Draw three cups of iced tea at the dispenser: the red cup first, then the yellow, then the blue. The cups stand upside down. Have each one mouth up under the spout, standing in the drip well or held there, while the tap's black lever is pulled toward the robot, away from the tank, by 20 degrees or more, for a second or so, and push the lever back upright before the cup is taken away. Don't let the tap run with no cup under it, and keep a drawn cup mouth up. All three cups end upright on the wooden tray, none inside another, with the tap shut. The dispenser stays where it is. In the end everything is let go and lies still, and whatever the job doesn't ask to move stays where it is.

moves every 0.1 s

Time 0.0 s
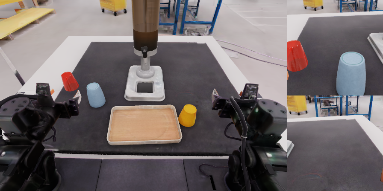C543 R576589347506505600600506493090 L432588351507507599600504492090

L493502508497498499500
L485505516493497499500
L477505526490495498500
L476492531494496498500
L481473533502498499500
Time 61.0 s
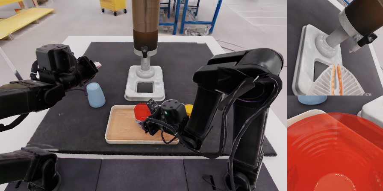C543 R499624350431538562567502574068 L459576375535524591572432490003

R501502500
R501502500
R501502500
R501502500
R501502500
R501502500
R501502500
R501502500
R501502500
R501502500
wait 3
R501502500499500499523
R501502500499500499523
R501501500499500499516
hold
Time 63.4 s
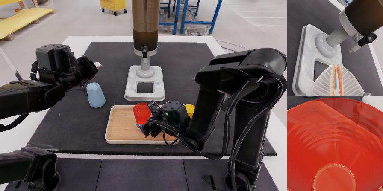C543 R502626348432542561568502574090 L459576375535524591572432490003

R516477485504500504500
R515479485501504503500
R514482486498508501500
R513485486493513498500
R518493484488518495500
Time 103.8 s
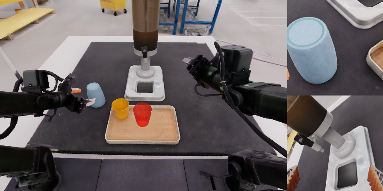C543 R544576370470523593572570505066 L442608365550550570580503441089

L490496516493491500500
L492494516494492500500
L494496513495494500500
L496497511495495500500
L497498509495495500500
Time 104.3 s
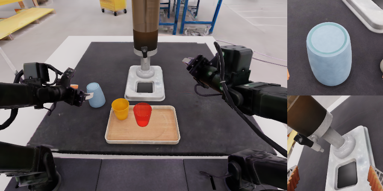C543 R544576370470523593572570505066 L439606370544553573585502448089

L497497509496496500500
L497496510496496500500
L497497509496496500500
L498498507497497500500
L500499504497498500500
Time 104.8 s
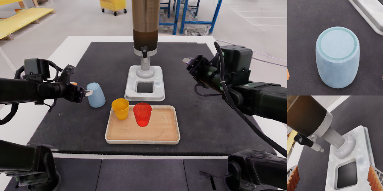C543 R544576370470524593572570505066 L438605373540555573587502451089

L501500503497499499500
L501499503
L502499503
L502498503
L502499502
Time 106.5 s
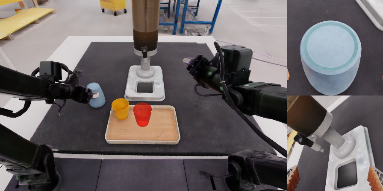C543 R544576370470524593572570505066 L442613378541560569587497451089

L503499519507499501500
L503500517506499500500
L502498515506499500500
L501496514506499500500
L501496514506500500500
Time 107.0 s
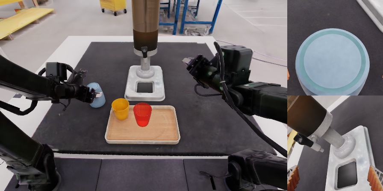C543 R544576370470524593572570505066 L444616381541560569587497451089

L502497513505500501500
L502498512505500501500
L501496509505500500500
L500495507505499500500
L499494506504499500500
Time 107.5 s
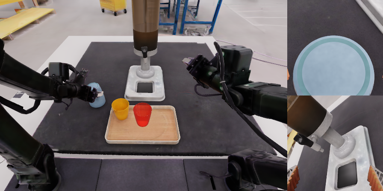C543 R544576370470524593572570505066 L444617383541559570587498451089

L499495505504499500500
L499495505504500500500
L499495505504500500500
L499497503503500500500
L499498502
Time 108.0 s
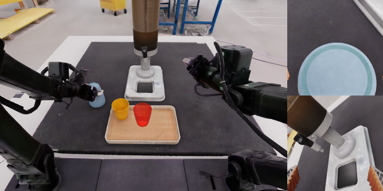C543 R544576370470524593572570505066 L444615385540557572587500451089

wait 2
L500502499
L500502498
L500502498
L500501498
L500501498
L500502498
L500501498
L500501498
L500502498
L500501498
L500501498
L500501498
L500501498
L500501498
L501502498
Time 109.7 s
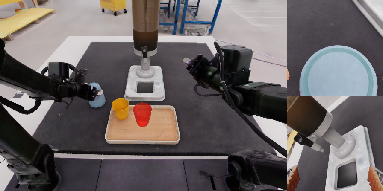C543 R544576370470524593572570505066 L444615385540556572587500451089

R497500499501500502524 L501501499499500500465
R493500498501500504524 L500501499500500500465
R487500497501501507513 L500500500500500500483
R483501495501502509500 L500500500500500500491
R482502495501503511500 L500500500500500500491
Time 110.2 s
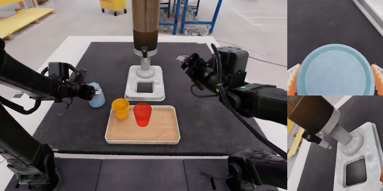C543 R539576369467521592567574507090 L444615385540556572587500451064

R484501496502505512500 L500500500500500500491
R486500498502506513500 L502489500499500498490
R486499498503507513500 L505478500498499496490
R487497499503507513500 L511465500497498490490
R487497499503507513500 L517452503496497484490
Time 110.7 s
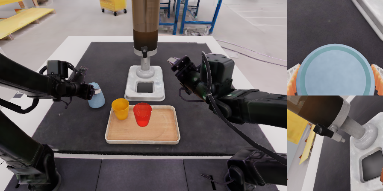C543 R530577367466515593556582507090 L445613383541558571588494454064

R488496500503507514500 L524452507497497479490
R487497500503507514500 L528458506496497475490
R487497500503507514500 L530467504494496473490
R487497500503507514500 L530468504493496472490
R488496501503507514500 L531463506495496471490
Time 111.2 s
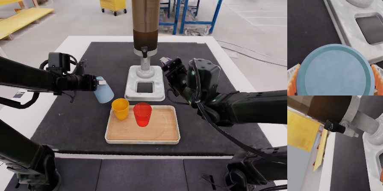C543 R522577366468509594544590507090 L453605383551553568586465462064

R488496502503507514500 L531458509497495471490
R488495502503507514500 L531454511499495470490
R487493503504506514500 L531451512501495470490
R485490503504506515500 L530450512501495470490
R484488504504506515500 L530450511501495470490
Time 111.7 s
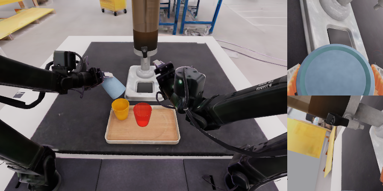C543 R515581366471504595533594506090 L463599384561542567572436476064

R483485505505506516500 L530452509500495470490
R483483505505506516500 L529453508500495470490
R484485505505506516500 L528456507500495470490
R483486504504506516500 L527459507499494470490
R483488504504505516500 L525462507498493471490
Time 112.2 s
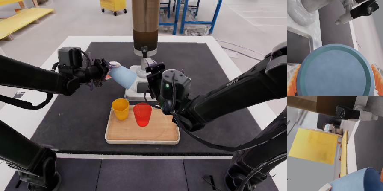C543 R506579368474497597518598508090 L474588384569525568548413485064

R483489504504505515500 L524464508497492471490
R490491503503504512500 L514473509499493479490
R490491502502504511500 L512476509499492480490
R490492502502504510500 L510477508499492481490
R488494502502503509500 L512477507500493482490
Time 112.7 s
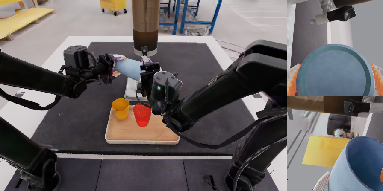C543 R501577369478491597506599511090 L481582385569514571526404494064

R491497502501503506500 L508479507501494486490
R493498501501503505500 L506481507502494488490
R489496500501501506500 L507481506502496488490
R486498499501499505500 L510480504503497488490
R483498498501498505500 L512480503503497488490
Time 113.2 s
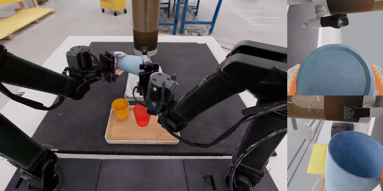C543 R501577370485489598501599512090 L482580387566509575514401500064

R482497497501497505500 L514479501503498488490
R484497499501498505500 L512480502502498489490
R490499500500499504500 L505482505503497491490
R493500500 L501484506504496494490
R494501500 L500484506505497495490
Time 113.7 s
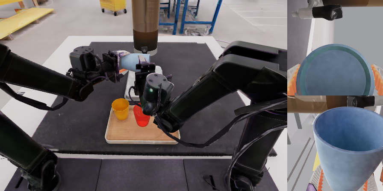C543 R498576369483486598496599513090 L486578386567506574506400503064

R494501500 L501485506506497496490
R494501500 L501485505506498497490
R494501500 L501486505506498497490
R495502500 L501486504505498498490
R498503500 L501488504504498498490
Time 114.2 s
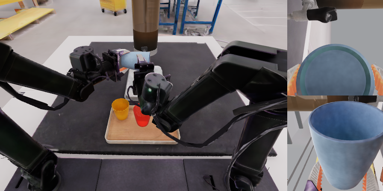C543 R496576369482486597494599513090 L486577386566503575504400500064

R500503500 L501491503503499499490
R500503500 L500493503
R500503500 L501494502
R500503500 L501496502
L500498501
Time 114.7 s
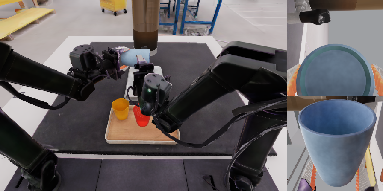C543 R496576369482486597494599513090 L486574387565500576503400498064

hold
hold
hold
R497499513
R495498523
R494497529
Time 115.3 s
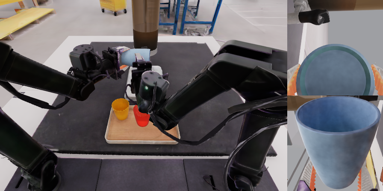C543 R495575372484486598494599513090 L486574387565500576503400497064

R497500522
R497502519500497498500
R494502516500496498500
R494500517500496498500
R495498516500497499500
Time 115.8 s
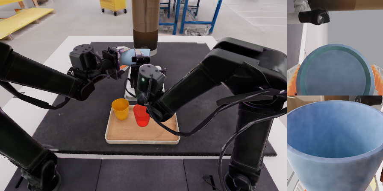C543 R494575379485486598495599513090 L486574387565500576503400497064

R496499514500497499500
R496500513500497499500
R496501512500497499500
R497500512500497499500
R497500511500497499500
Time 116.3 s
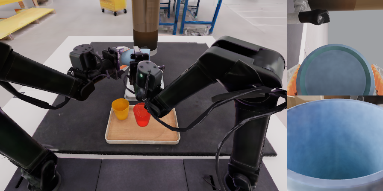C543 R493575382484486598494599513090 L486574387565500576503400497064

R498500508500497499500
R498501506
R499501505
R499500505
R499500505
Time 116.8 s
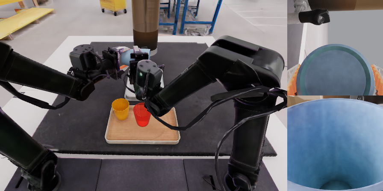C543 R493575383483487598495599513090 L486574387565500576503400498064

R499500504
R499500503
hold
hold
hold
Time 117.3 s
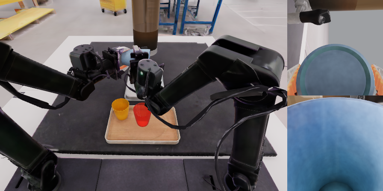C543 R492575384481487597495599513090 L486575387565501576503400498064

hold
hold
hold
R501500501500501500477
R501500501500501500477
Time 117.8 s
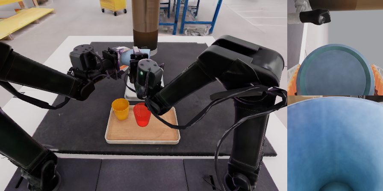C543 R492575384481487597495599512076 L486575387565501576503400498064

R501500500500501500487
R501499500501501500493
R501499500501501500493
R501499500501500500494
R501499500501500500504
R501499500501500500490
hold
R501499500501500500504
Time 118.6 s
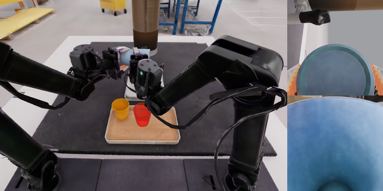C543 R492575384481487597495599512073 L486574387565500576503400498064

hold
hold
hold
hold
L500500500500500500520
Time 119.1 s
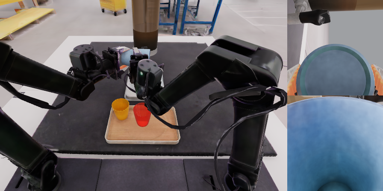C543 R492575384481487597495599513074 L486574387565500576504400498067

L500500500500500500520
L500500500500500500514
R499497498
R499497497
R499498498
R502498497 L499500499
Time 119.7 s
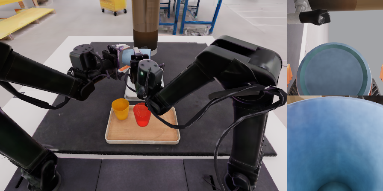C543 R493575385482486597496599513074 L486574387565500576503400498083

R505499497 L498500497
R519502496500499499500 L493500491500500501500
R533503495500499497500 L488501485500500503500
R530503497503497490500 L492502488502500509500
R521501500504496484500 L496499495505499514500
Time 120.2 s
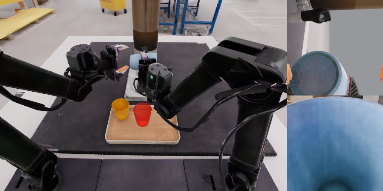C543 R501580385480489597503599512074 L485574385565502576506400497083

R506501500506493480500 L502503502505499519500
R498501498507491478500 L505507507504499522500
R497502498508491477500 L506505509505498523500
R498505499508492476500 L507506508505498524500
R499509499507492476500 L507509508504497525500
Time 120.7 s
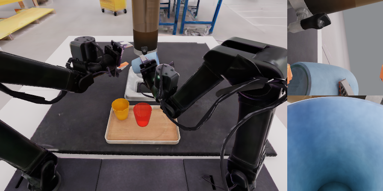C543 R502583386468490594529594519074 L487572388563510577527404490083

R498513500506492475500 L506511509504497525500
R498516500505492474500 L505512509504497526500
R498519501505492473500 L505515510503497526500
R498525502504492472500 L505518511502497527500
R498529503503492471500 L505520511502496527500
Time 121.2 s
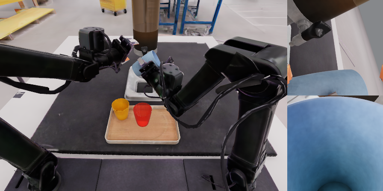C543 R502585387459491591549582530074 L490570391559518579548414484083

R498532503502492470500 L505520510502496527500
R498532504501492470500 L504519510502496527500
R498532505501492470500 L504517510503497526500
R497532507502492471500 L503516510503497526500
R497531509502492471500 L503516510503497527500
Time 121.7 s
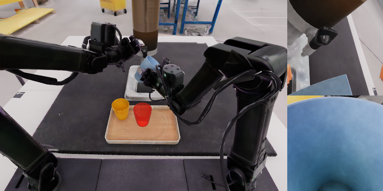C543 R503595389449505586572557540074 L494572395550528582570432480083

R496527510503492472500 L504516510503497527500
R497524512504492473500 L504516510503497527500
R497524512504492473500 L503516510503496527500
R498526513503493472500 L503516510503496527500
R498527513503493472500 L502515510503496527500
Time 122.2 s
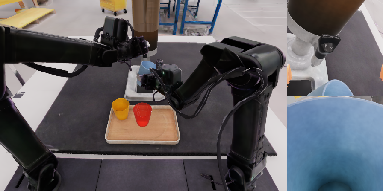C543 R503603393445516582582531548074 L497572399541534584585451478083

R499527513503493474500 L502515509503497527500
R500529513503493475500 L502515509503497527500
R501530513501495480500 L502515509502497526500
R500528513500496485500 L502514508502497524500
R500523512500498490500 L500514506501497521500
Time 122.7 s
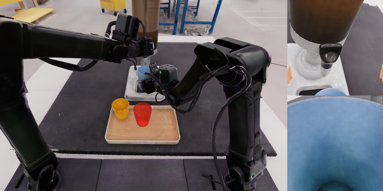C543 R502613398445528579583505556074 L500573403530538588595477477083

R500518511500499494500 L499514504501497519500
R500513510500499497500 L499513503500497516500
R500509509 L499513503500498514500
R500505509 L499513502499498513500
R499503510 L500513502499498512500
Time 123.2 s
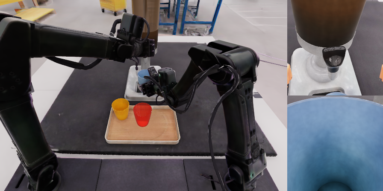C543 R503619400445531578582502557074 L500573405524538589597489479083

R499503510 L501512502499498512500
R500505509 L501512502499498511500
R501505507 L500513501499498510500
R500504505 L499513500498499508500
R499502504 L500513499498499507500
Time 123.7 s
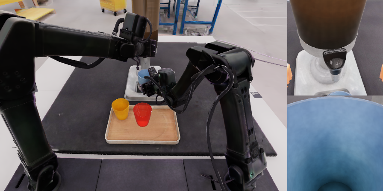C543 R503620402445530578582501557074 L500573405521538590598494479083

R499500503 L500512499498499506500
R499500503 L500512499498499506500
R499500503 L500511499498499505500
R499500503 L500507500499499503500
R499499502 L499503500
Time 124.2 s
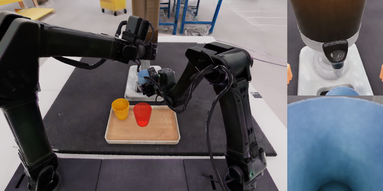C543 R503621402445530578582502557074 L501576405519541589598499480083

R500498502
R500498501
hold
hold
hold
R501499508 L503503510500501500466
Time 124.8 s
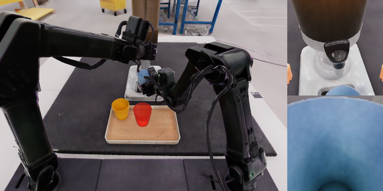C543 R502620403445530578582501557074 L500576405518541589598500480075

R501500514 L504507519500501500466
R501502516 L505510524500501500483
R502507509497500499500 L503509518
R501511505496500498500 L501506516
R500512504496500498500 L501501516501501497500
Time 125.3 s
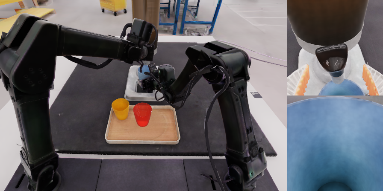C543 R503618409445527579583502556074 L503581410517543589598502481050

R500511505496500498500 L502499517502501497500
R501511504496500498500 L502501516501502497500
R502510503496500498500 L501502515501502497500
R501510503497499498500 L502501514501502497500
R501510503497499498500 L502500514502502497500
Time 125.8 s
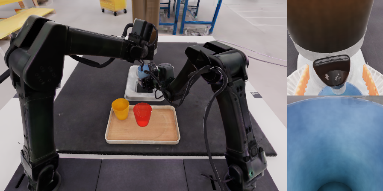C543 R503619411445527579583502556074 L503582414516543589598502481050

R501510503497499498500 L502500514502502497500
R501510501497499498500 L501499511502502497500
R501509500497500498500 L501497509502502497500
R500509498497500498500 L501496507502502497500
R500509498497500498500 L501496507502502497500
R500509498497500498500 L501496507502502496500
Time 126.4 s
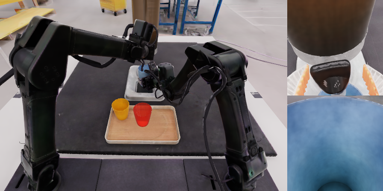C543 R503619412445528579583502556074 L504583416516543589598502481050

R500509498497500498500 L501496507501502496500
R500507498498500498500 L500497506501501497500
R500505499 L500498504
R500503499
hold
